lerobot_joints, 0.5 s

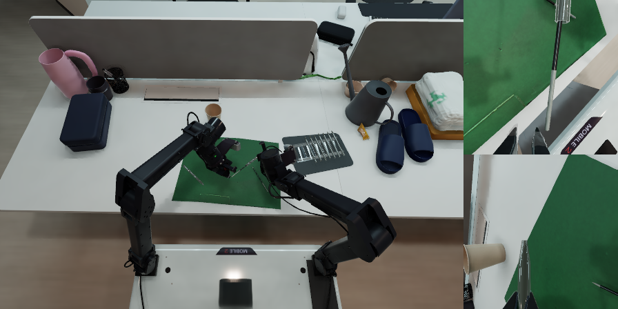R joints 37 85 49 0 21 93, 376 -105 116, 79 16 -59, -53 -31 -79, 8. L joints -34 108 98 -71 25 4, 285 31 133, -17 -42 -89, -58 -69 44, 13. Camera -102 11 958, 49 0 -87, 0 -100 0
{"right_j1.pos": 37.0, "right_j2.pos": 85.5, "right_j3.pos": 48.8, "right_j4.pos": 0.1, "right_j5.pos": 21.1, "right_j6.pos": 92.7, "right_grip.pos": 9, "left_j1.pos": -33.6, "left_j2.pos": 108.3, "left_j3.pos": 97.5, "left_j4.pos": -71.4, "left_j5.pos": 25.0, "left_j6.pos": 3.9, "left_grip.pos": 15}

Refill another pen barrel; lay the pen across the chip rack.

{"right_j1.pos": 16.3, "right_j2.pos": 89.8, "right_j3.pos": 63.7, "right_j4.pos": -23.5, "right_j5.pos": -11.8, "right_j6.pos": 89.3, "right_grip.pos": 0, "left_j1.pos": -43.2, "left_j2.pos": 105.2, "left_j3.pos": 89.7, "left_j4.pos": -55.0, "left_j5.pos": 13.6, "left_j6.pos": -22.8, "left_grip.pos": 15}
